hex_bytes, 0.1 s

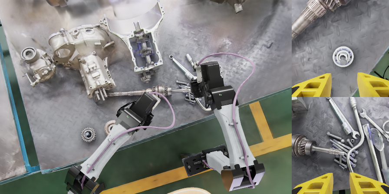R 210 976 260, -9 91 41, 98 0 21, 19. L -9 1051 151, 17 96 23, 80 0 -60, 30. Camera 1187, 0 98 21, 100 0 0

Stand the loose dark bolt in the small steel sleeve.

800800800800800800CF9800800800800800800AD5
